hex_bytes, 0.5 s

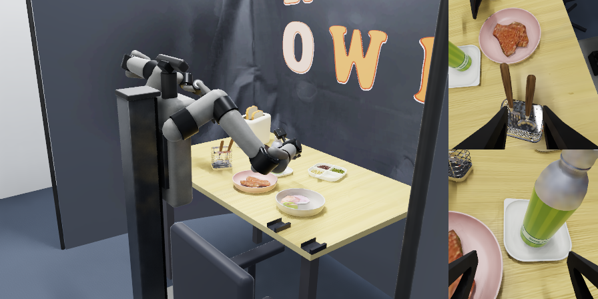R 244 722 1884, -27 52 81, 90 -16 40, 84. L -32 595 2026, 36 74 -56, -90 12 -43, 33. Base. Camera 843, 0 34 94, 100 0 0

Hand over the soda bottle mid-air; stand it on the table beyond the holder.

82988080572E95F92F02D8008008008008008009EF800800800
